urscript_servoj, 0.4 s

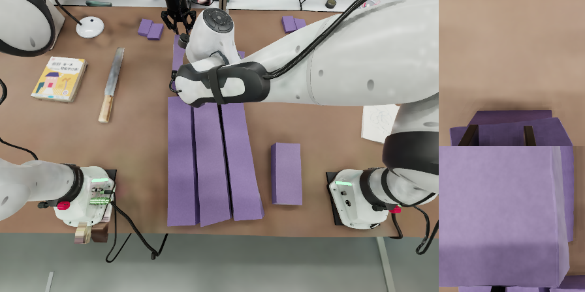R joints 80 42 -23 -95 39 155 36, 385 152 116, 17 38 -91, 1 -93 -38, 0. L joints -32 47 4 -71 -4 113 -29, 644 178 129, -7 0 -100, 4 -100 0, 39. Camera -29 15 695, 28 -1 -96, 1 -100 1
servoj([1.4042, 0.7251, -0.3952, -1.6636, 0.6859, 2.7080, 0.6283]) # right
rq_move(255) # right
servoj([-0.5648, 0.8144, 0.0707, -1.2451, -0.0721, 1.9726, -0.4988]) # left
rq_move(142) # left

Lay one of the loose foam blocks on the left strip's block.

servoj([1.3719, 0.7710, -0.3773, -1.6081, 0.7081, 2.7315, 0.6099]) # right
servoj([-0.5666, 0.8771, 0.0565, -1.2110, -0.0797, 1.9814, -0.5008]) # left
